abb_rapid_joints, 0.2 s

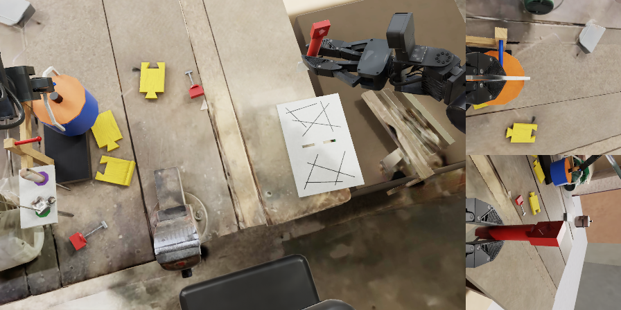R joints -54 -76 65 -100 -67 7 27, 553 -245 160, 58 69 -42, 76 -65 0, 21. L joints -99 49 -84 -71 132 67 48, 604 289 199, 42 -4 -91, -10 -100 0, 6. Camera 206 16 890, 24 -6 -97, -26 -97 0
T_ROB_R: MoveAbsJ [-53.7,-76.4,65.3,-99.8,-67.1,7.1,27.3], vmax, fine, tool0;
T_ROB_R: g_MoveTo 20.6;
T_ROB_L: MoveAbsJ [-99.2,48.6,-83.6,-71.0,131.6,67.2,48.4], vmax, fine, tool0;
T_ROB_L: g_MoveTo 6.0;

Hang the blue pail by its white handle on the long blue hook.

T_ROB_R: g_MoveTo 0.0;
T_ROB_L: MoveAbsJ [-98.9,48.8,-83.5,-71.3,131.4,66.9,48.3], vmax, fine, tool0;
T_ROB_L: g_MoveTo 21.0;
